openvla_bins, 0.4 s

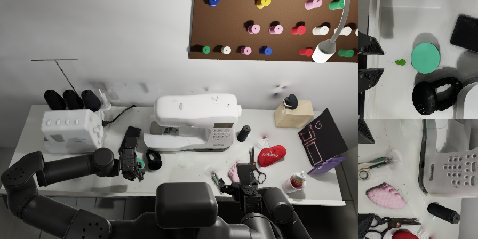R 241 254 1084, -4 -14 99, 100 -9 3, 108. L -195 267 1142, -2 46 89, 100 -4 4, 25. Camera 1243, 1 -46 -89

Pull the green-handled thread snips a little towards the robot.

128 128 128 128 128 128 255 128 128 128 128 128 128 58
